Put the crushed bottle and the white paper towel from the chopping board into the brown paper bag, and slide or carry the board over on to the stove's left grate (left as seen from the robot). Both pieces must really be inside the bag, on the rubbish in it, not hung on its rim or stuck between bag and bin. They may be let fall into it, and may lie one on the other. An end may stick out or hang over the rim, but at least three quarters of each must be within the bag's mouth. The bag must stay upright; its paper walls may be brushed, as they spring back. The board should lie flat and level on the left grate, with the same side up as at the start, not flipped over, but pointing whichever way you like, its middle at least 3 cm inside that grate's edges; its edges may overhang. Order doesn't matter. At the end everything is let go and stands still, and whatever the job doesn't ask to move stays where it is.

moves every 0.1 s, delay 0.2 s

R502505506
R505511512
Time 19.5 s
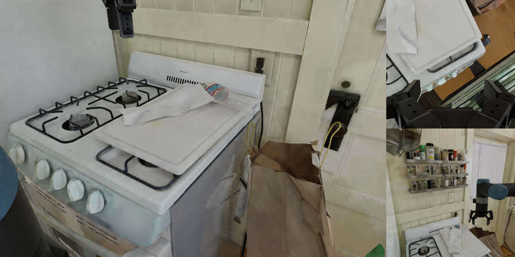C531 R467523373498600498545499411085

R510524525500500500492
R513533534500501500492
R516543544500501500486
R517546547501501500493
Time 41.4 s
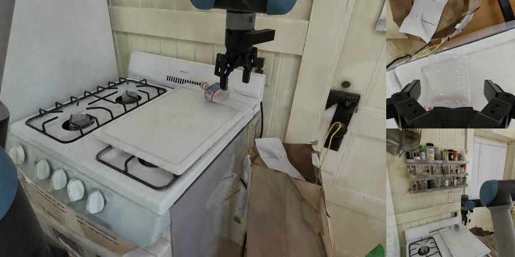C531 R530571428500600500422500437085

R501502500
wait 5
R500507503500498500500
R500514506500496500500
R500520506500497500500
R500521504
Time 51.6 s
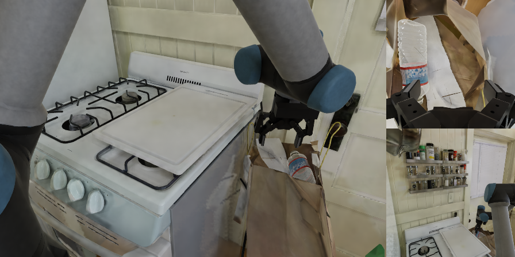C531 R556598397500600505400500496085

R465486492497456500500
R464493491499457500500
R462501493500457500500
R461503494500457500500
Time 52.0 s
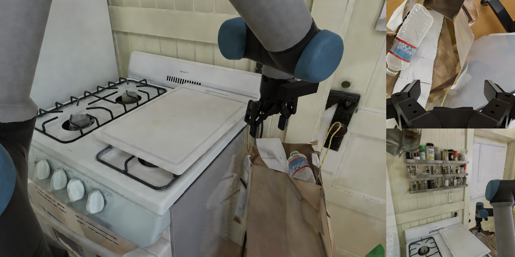C531 R545591394499600500417500444085

R459504504500471500500
R460503512500486500500
R469502516
R478501512
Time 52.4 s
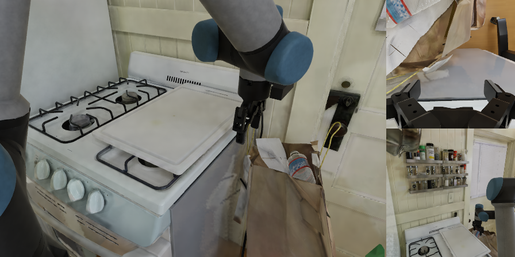C531 R531591395499600500445500417085

R486501509
R487501507
R492501504
R495501502
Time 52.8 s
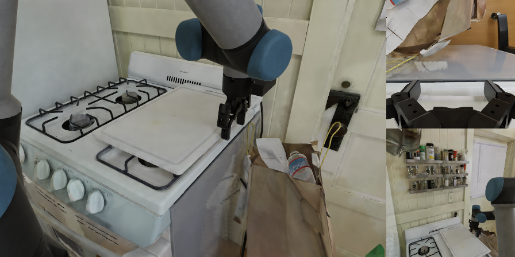C531 R525591399499600500445500416085

R498501500
R498501500
R498501500
R498501500
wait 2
R492501505
R486500509
R475500515
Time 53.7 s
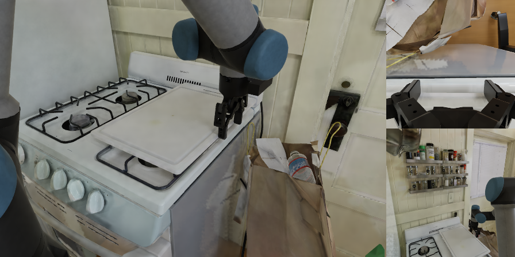C531 R524591399499600500445500416085

R469499518
R464500521
R464499521
R463500520
